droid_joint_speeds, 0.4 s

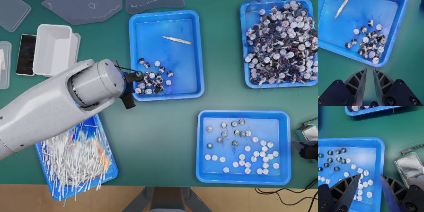R joints -50 19 10 -112 96 36 10, 251 -412 115, 24 24 -94, 4 -97 -23, 35. L joints 3 -44 17 -100 -59 58 -18, 431 122 126, 18 -13 -98, -92 -38 -11, 12. Camera 301 0 851, 9 4 -100, 0 -100 -4

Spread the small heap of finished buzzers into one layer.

[-0.02, 0.00, -0.02, 0.06, -0.02, 0.01, 0.06, 0.59, -0.22, -0.26, 0.30, 0.22, -0.01, -0.08, -0.23, 0.89]
